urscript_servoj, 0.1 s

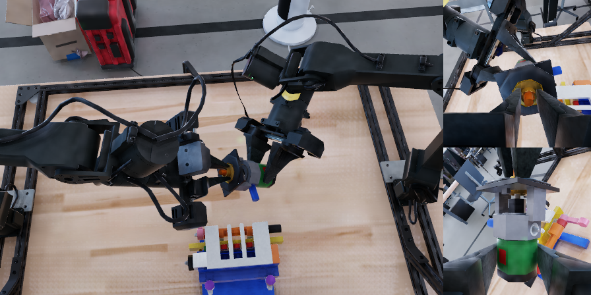R joints -24 94 75 -53 -69 151, -13 -91 255, -81 48 -34, 58 52 -62, 40. L joints -7 96 91 -33 -12 2, -24 -24 299, 12 -80 -58, -99 -2 -17, 16. Camera -271 -10 904, 44 -3 -90, -8 -100 -1
servoj([-0.4214, 1.6443, 1.3130, -0.9276, -1.2027, 2.6320]) # right
rq_move(128) # right
servoj([-0.1296, 1.6747, 1.5960, -0.5681, -0.2178, 0.0421]) # left
rq_move(204) # left

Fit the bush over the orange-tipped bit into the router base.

servoj([-0.4213, 1.6447, 1.3127, -0.9276, -1.2044, 2.6320]) # right
rq_move(255) # right
servoj([-0.1309, 1.6738, 1.5951, -0.5681, -0.2203, 0.0412]) # left
rq_move(214) # left
